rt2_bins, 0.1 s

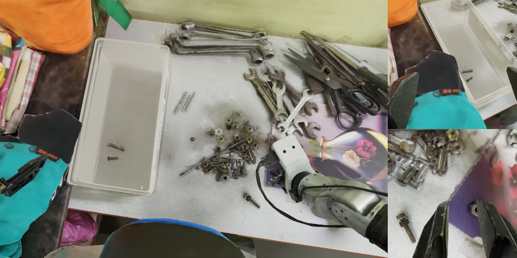R 216 -170 57, 37 25 -90, 55 -83 0, 24. L 158 279 263, 74 -33 -59, -37 -93 5, 82. Camera 98 -2 722, 26 4 -96, 14 -99 0

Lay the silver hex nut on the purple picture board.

0 123 142 128 129 127 131 181 128 128 128 128 128 128 0
